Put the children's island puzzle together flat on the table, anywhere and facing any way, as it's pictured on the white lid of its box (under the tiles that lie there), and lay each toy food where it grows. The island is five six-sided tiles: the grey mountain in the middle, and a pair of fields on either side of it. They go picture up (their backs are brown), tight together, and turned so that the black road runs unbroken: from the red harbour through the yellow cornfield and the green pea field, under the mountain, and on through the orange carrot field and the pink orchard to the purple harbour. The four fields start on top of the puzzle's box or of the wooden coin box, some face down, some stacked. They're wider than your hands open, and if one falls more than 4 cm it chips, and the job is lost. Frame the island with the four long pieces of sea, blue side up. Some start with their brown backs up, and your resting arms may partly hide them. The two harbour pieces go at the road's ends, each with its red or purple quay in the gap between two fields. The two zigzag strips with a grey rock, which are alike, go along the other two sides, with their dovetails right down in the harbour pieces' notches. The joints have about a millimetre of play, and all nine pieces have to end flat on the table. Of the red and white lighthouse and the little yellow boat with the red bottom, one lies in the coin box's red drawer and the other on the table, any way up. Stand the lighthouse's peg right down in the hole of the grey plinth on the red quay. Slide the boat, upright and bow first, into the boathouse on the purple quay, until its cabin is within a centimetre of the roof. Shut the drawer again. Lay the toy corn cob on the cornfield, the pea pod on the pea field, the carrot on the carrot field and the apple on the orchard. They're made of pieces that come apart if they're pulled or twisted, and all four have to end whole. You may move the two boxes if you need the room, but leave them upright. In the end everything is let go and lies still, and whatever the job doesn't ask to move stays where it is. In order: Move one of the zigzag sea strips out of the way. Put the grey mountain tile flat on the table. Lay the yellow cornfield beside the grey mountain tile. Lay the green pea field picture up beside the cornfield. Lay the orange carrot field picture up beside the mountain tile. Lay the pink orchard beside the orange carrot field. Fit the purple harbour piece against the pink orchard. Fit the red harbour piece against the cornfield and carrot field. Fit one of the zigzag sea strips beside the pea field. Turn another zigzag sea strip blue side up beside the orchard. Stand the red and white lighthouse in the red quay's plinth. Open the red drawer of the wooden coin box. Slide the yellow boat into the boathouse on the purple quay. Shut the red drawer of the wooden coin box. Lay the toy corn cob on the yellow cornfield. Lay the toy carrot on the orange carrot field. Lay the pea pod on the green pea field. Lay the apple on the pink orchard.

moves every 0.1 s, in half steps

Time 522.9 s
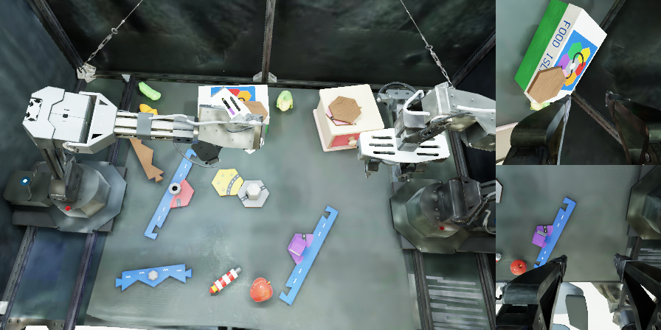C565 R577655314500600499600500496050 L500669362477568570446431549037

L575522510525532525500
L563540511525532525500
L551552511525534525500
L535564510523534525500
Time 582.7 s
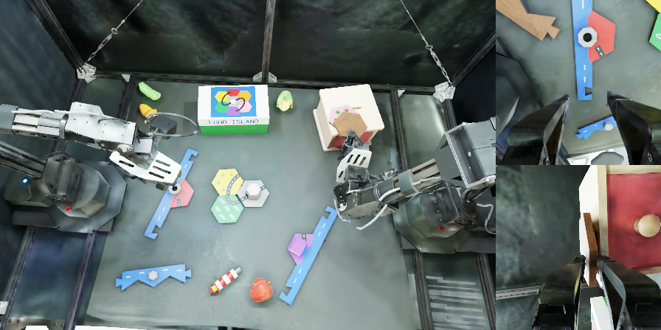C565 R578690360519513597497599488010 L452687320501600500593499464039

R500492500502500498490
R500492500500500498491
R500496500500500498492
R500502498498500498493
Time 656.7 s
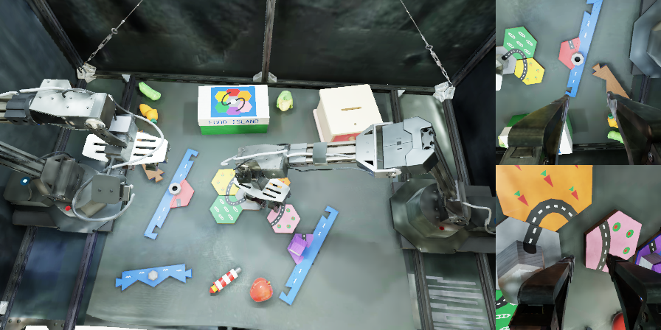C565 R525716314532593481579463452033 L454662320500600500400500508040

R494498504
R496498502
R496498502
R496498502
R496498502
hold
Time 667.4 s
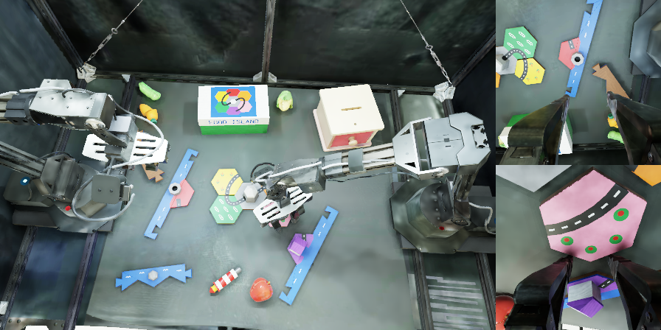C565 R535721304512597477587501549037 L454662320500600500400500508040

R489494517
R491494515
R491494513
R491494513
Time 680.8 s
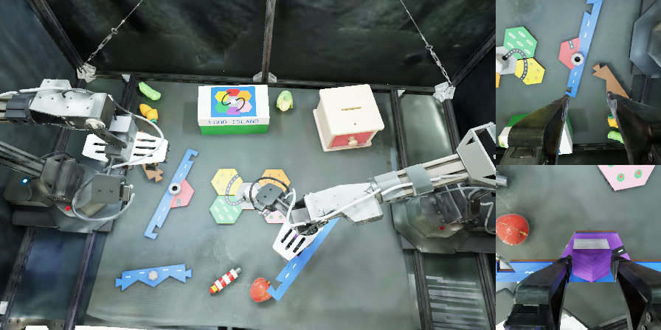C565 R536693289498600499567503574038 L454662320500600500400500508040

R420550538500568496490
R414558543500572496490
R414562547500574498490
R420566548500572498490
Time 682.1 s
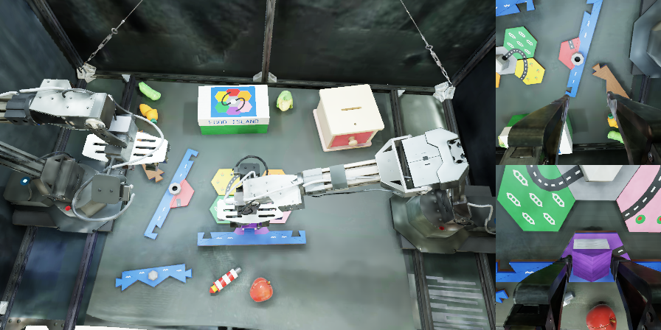C565 R510710302498600500600502503038 L454662320500600500400500508040

R503508510
R502508508
R502506504
R502504500
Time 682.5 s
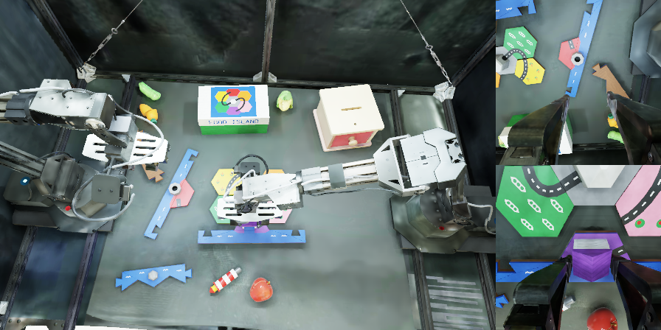C565 R510711303498600500600502501038 L454662320500600500400500508040

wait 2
R500504500
R500508500
R500510500
R502510500
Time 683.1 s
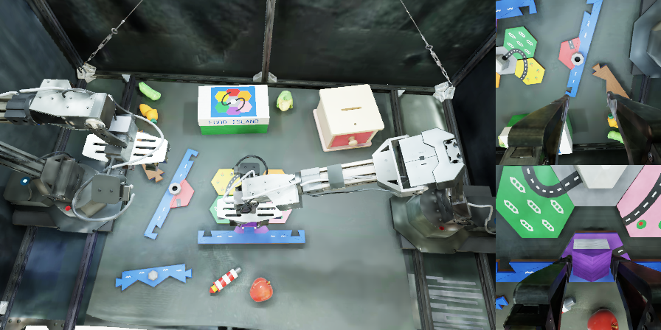C565 R510712303498600500600502501038 L454662320500600500400500508040

R502512500
R504512500
R506514500
R506514500
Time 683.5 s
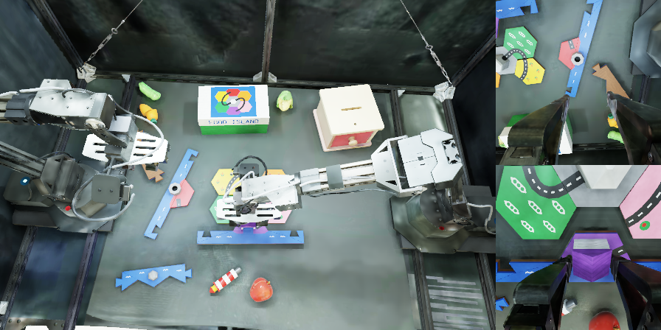C565 R509713303498600500600502501038 L454662320500600500400500508040

R506516500
R506514500
R508516500
R508514500
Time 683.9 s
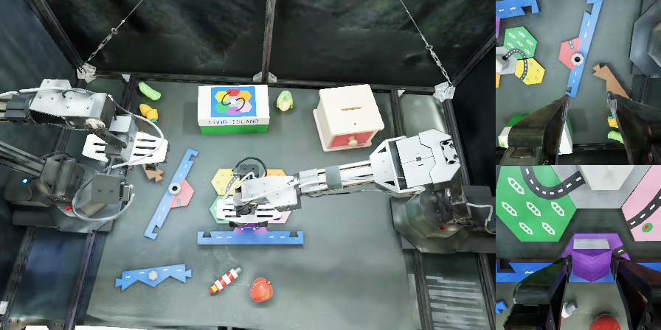C565 R509715303498600500600502501038 L454662320500600500400500508040

R508514500
R506510500
R506510500
R506506500
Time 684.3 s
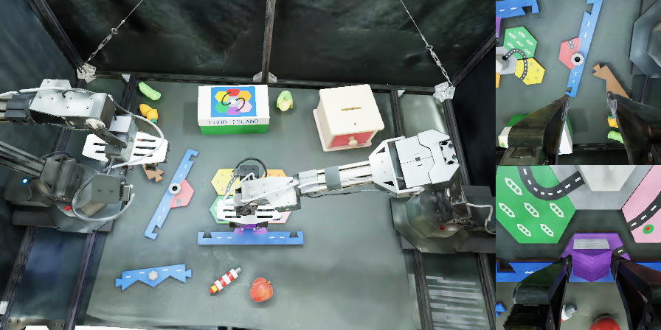C565 R509716303498600500600502501038 L454662320500600500400500508040

R506506500
R506504500
R506504500
R504504500
hold
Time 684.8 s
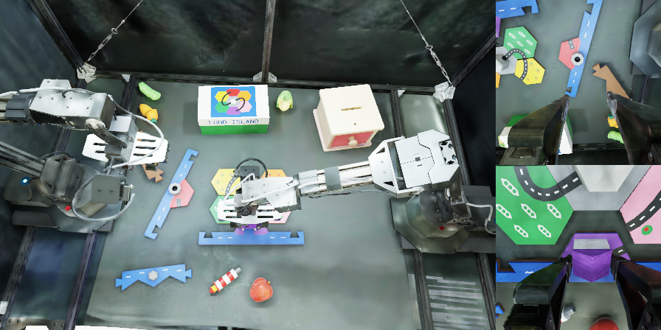C565 R510716303498600500600502501038 L454662320500600500400500508040

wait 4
R500500506
R499498510
R499500512
R497498514
R497498512
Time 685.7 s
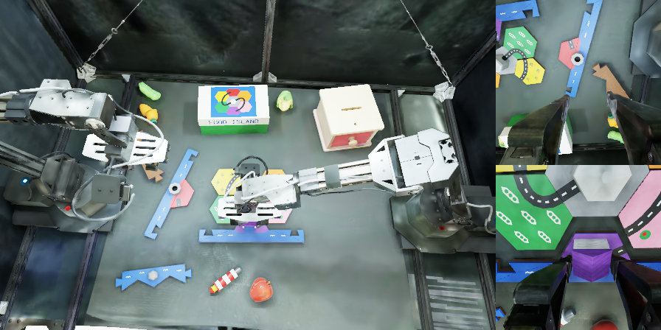C565 R510717305499600500600501500038 L454662320500600500400500508040

R497498510
R498498508
R498498508
R498500508
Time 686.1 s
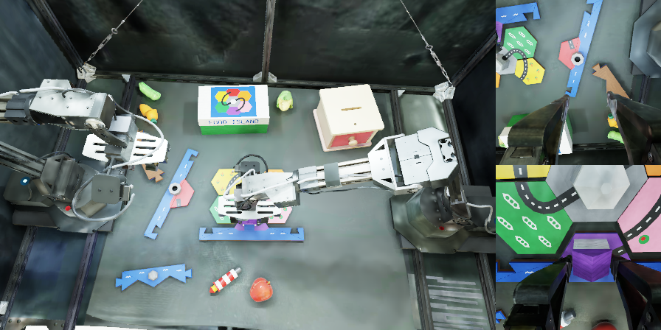C565 R510717306499600500600501500038 L454662320500600500400500508040

R499500510
R499500510
R498500508
R498500508
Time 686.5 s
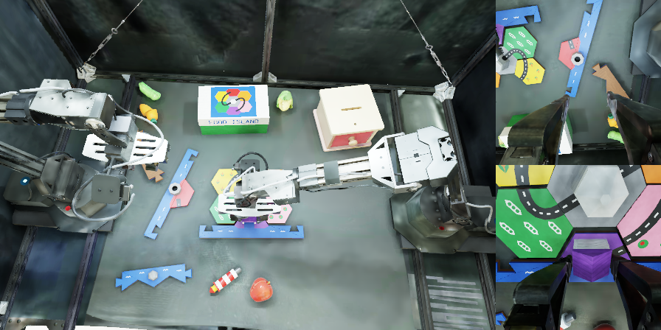C565 R510717307499600500600501500038 L454662320500600500400500508040

R498500508
R499500510
R499500510
R498500508
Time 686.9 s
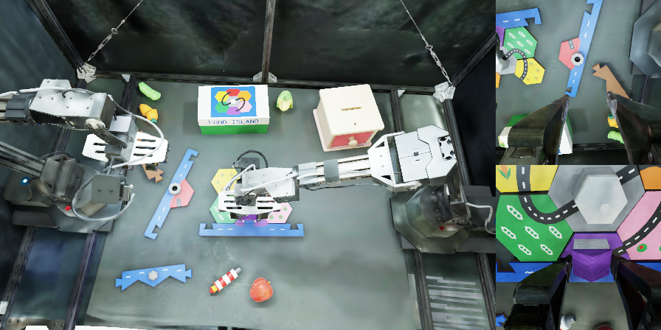C565 R510717309499600500600501500038 L454662320500600500400500508040

R498500506
hold
hold
hold
hold
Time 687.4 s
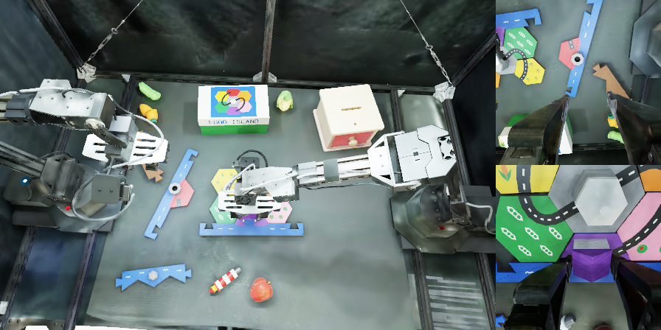C565 R510717309499600500600501501038 L454662320500600500400500508040

R498498502
R498498502
hold
hold
R498498502
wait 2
R498498500500500500514
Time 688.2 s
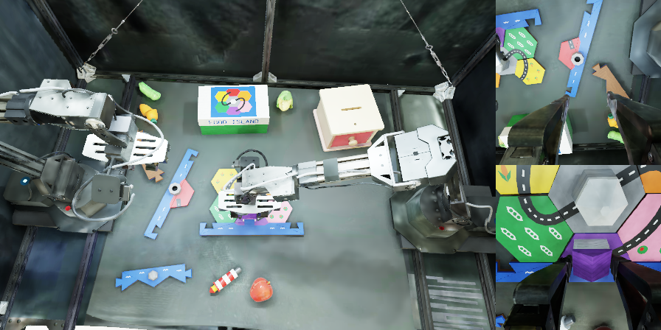C565 R510717309499600500600501501038 L454662320500600500400500508040

R498498500500500500514
R498498500500500500512
hold
hold
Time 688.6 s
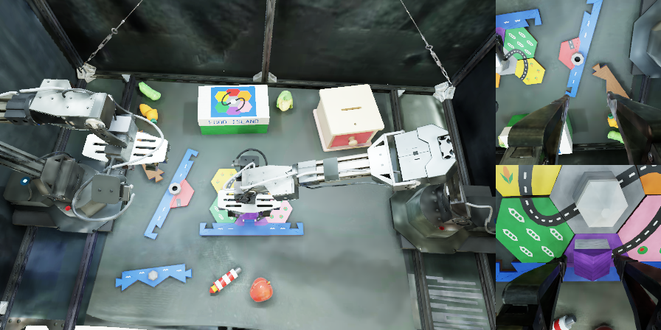C565 R510716310499600500600501501050 L454662320500600500400500508040

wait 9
R500494500
R500490500
R500484500
R498478498
R500456500
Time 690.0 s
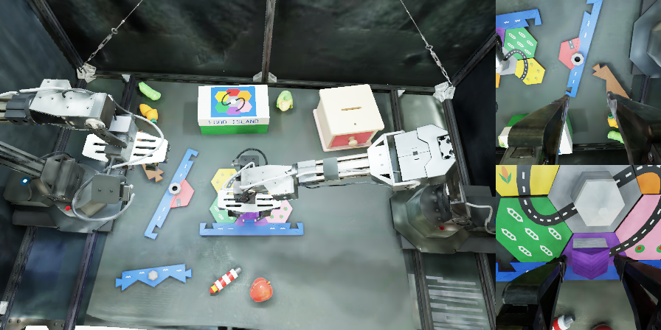C565 R510716310500600500600500501050 L454662320500600500400500508040

R502438500
R524422503
R544418506500502506500
R575420510
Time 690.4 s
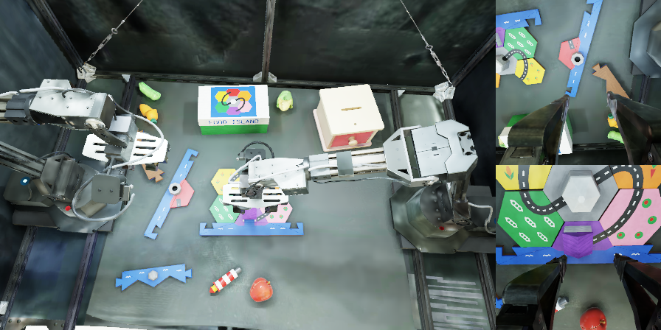C565 R515705310500600500600500501050 L454662320500600500400500508040

R595428513
R603428517500504502500
R605430518
R607434516
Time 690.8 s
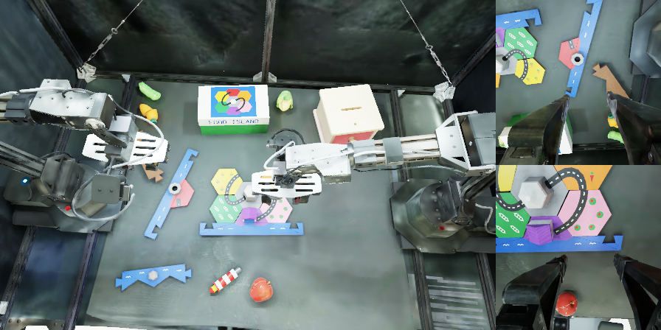C565 R532693312499600500600501500050 L454662320500600500400500508040

R609438516500504500500
R609440516
R609442516500504500500
R573466510
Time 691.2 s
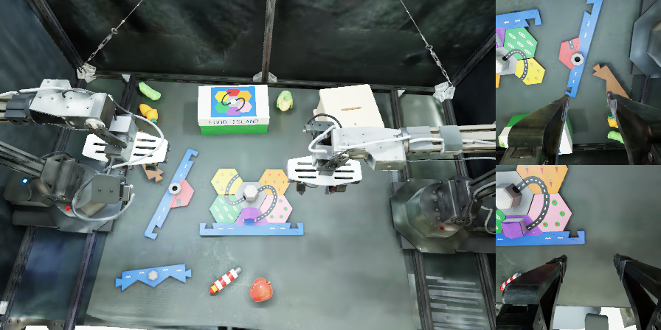C565 R549681314497600500600503498050 L454662320500600500400500508040

R536488506
R516504501
R510506501
R508506502
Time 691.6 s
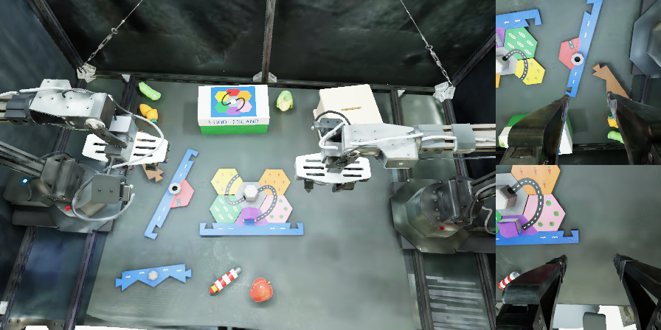C565 R552680315497600500600503498050 L454662320500600500400500508040

R506504502
R504504502
hold
hold
L502516502500486500500
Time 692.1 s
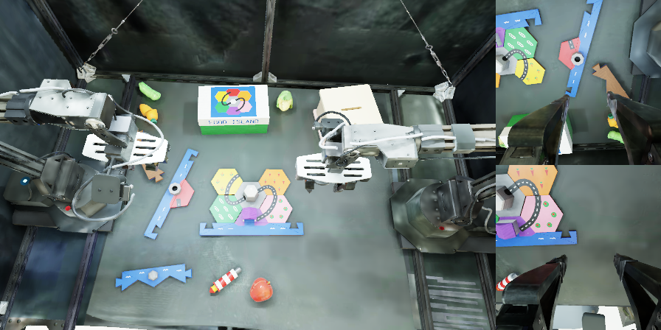C565 R552681315498600500600502498050 L454663320500600500400500507040

L504532506500472500500
L505548510500462502500
L505552512500460502500
L505552512500458502500
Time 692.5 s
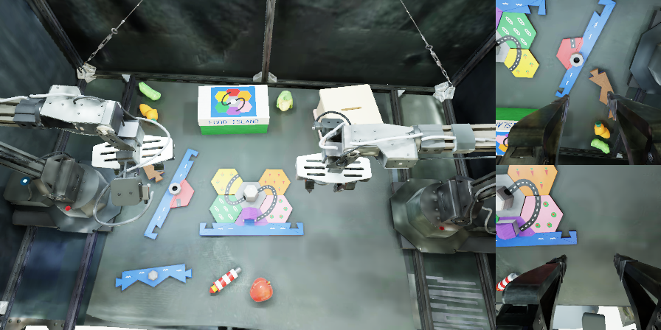C565 R552681315498600500600502498050 L455670321501600500401501485040

L505554512500458502500
L505552514500458502506
L503554514500458502506
L503552514500458502505
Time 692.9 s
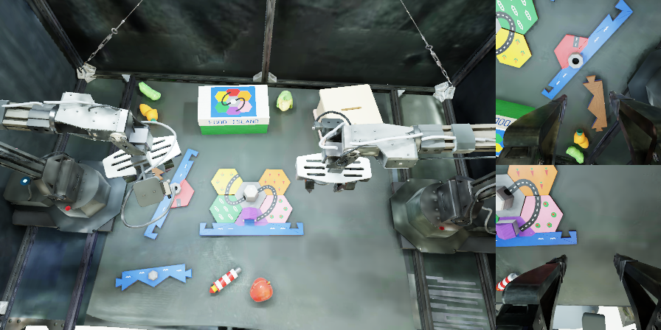C565 R552681315498600500600502498050 L456678323500600500408500460045

L503552512500460502500
L503552512500460502500
L503552512500460502500
L503554514500458502500
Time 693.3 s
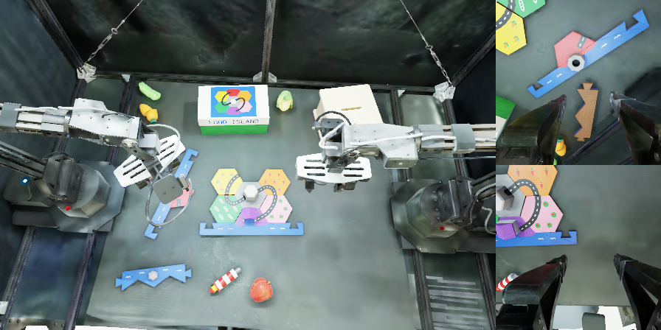C565 R552681315498600500600502498050 L457687325500600500421500438046

L505552514500458500500
L503552514500458500500
L503552512500460502500
L503548512500462502505
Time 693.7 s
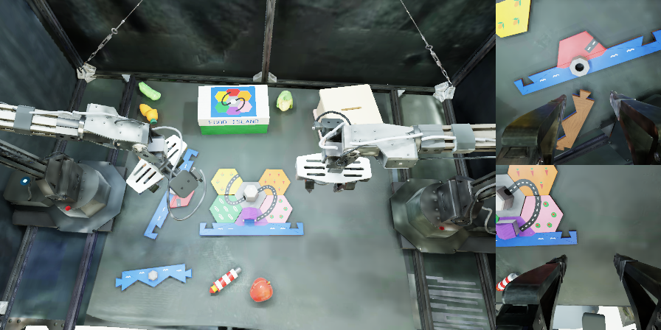C565 R552681315498600500600502498050 L458695327500600499439499420047

L501542510500468502505
L501536510500474500500
L500524506500484500500
L498520506500486500500
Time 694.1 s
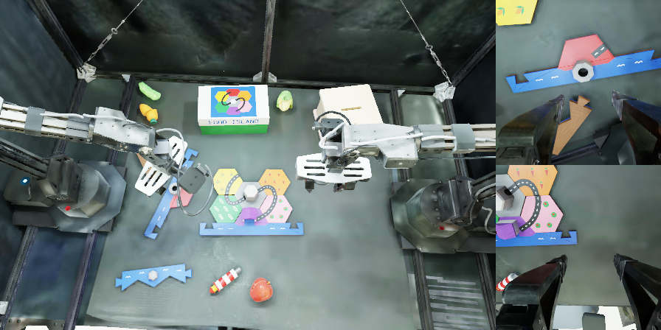C565 R552681315498600500600502498050 L458700328500600499451500413050

L496518504500484502500
L498520506500484502500
L498520506500484500500
L498522506500484500500
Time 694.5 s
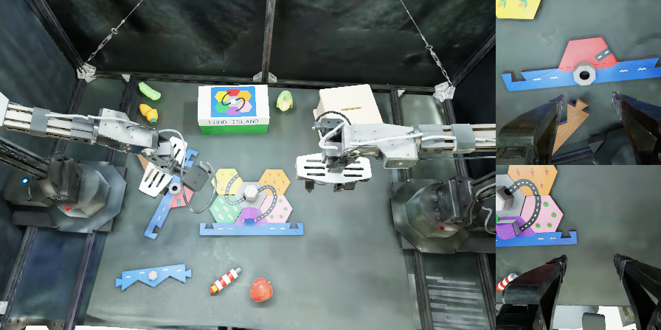C565 R552681315498600500600502498050 L458703329500600499459499409050

L498518506500486500500
L496512504500492502500
L496508502
L496506502
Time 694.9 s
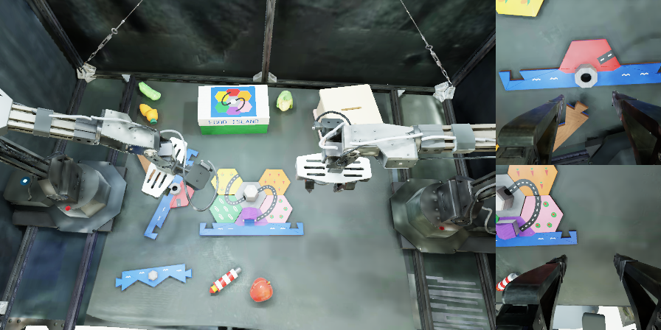C565 R552681315498600500600502498050 L459704329500600499463499407050

L496504502
L494504502
L496502502
L496502502
hold
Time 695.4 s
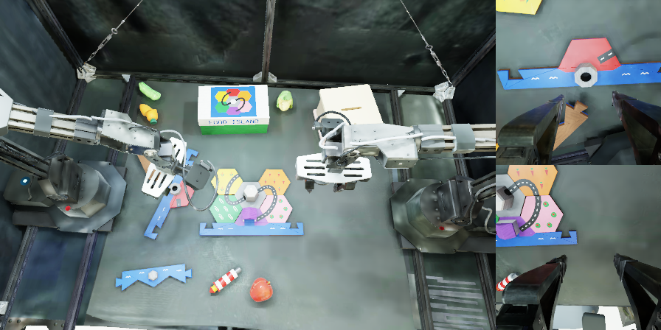C565 R552681315498600500600502498050 L458705329499600499463499407051

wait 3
L500524500
L500544500
L500546500
L498542500
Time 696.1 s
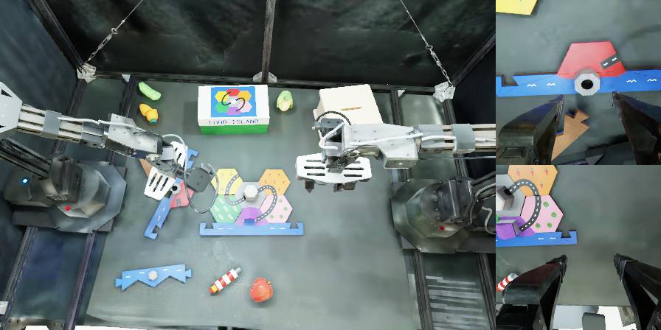C565 R552681315498600500600502498050 L458711329500600499464499407051

L500536500
L500530500
L500524500
L498522500
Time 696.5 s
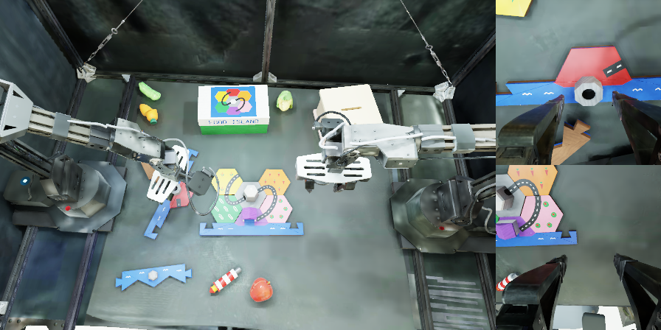C565 R552681315498600500600502498050 L458716329500600499464499407051

L498520500
L498516500
L498516500
L498518500
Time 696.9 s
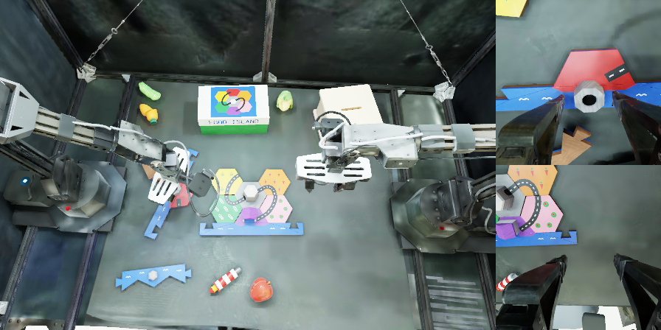C565 R552681315498600500600502498050 L458719329500600499464499407051

L498512500
L498506500
hold
hold
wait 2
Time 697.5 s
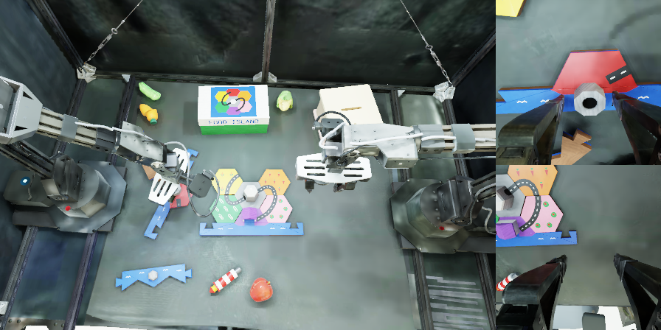C565 R552681315498600500600502498050 L458720330500600499464499407051

L500500500500500500460
L500500498500500500460
L500500498500500500463
L500500498500498500469
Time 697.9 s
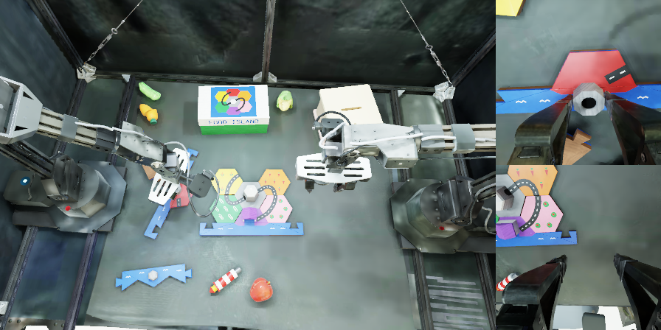C565 R552681315498600500600502498050 L458720330500600499464499407032

L502500500500500500469
L500500500500500500469
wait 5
R534480498
R568460496
R588444495500498500500
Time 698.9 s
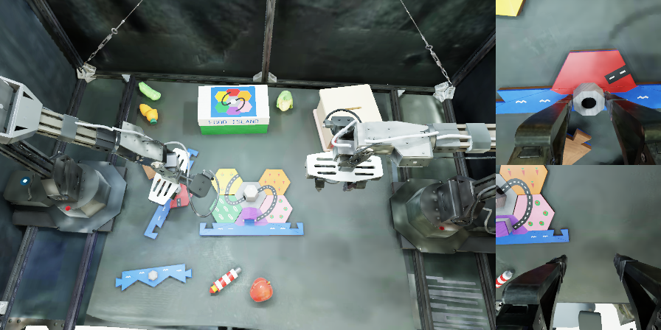C565 R559677314498600500600502498050 L458720330500600499464499407032

R594442495
R596444495500496500500
R596444495
R564464497
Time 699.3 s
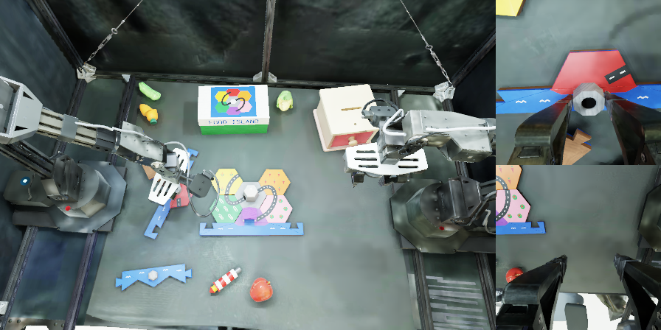C565 R575667314498600500600502499050 L458720330500600499464499407032

R530486498
R506500500
hold
hold
L500476500
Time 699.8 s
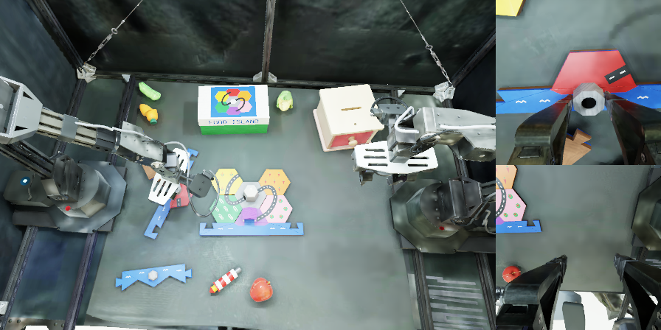C565 R577666313498600500600502499050 L458720329499600499464499407032

L502454500
L522436507500514498490
L541430514500530494490
L563448525500538494490
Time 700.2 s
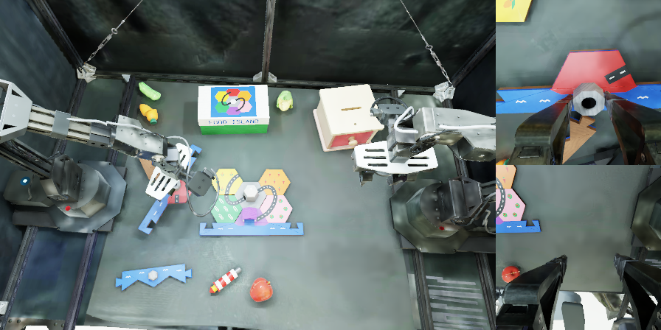C565 R577666313498600500600502500050 L460712331497600499453498412032

L578464532500540494490
L557482525500526496490
L559486525500526496490
L572488530500532496490
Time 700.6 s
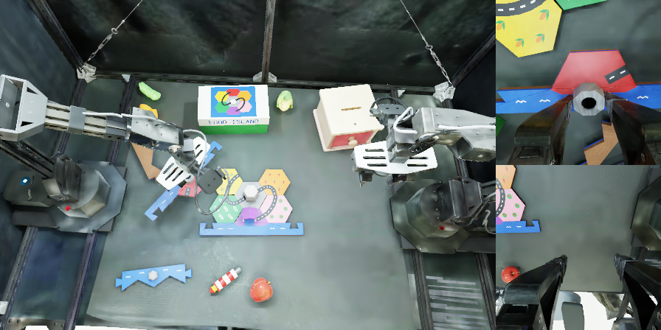C565 R577666313498600500600502500050 L470709335498600499436498423032

L557488525500524496490
L561490527500526496490
L572490530500534498490
L557488523500524496490
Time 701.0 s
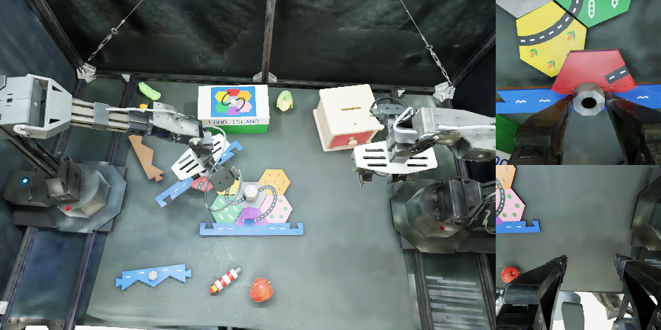C565 R577666313498600500600502500050 L480709339498600500423498437032

L561488525500524496490
L572488530500532496490
L559488525500524496490
L562488529502526496490
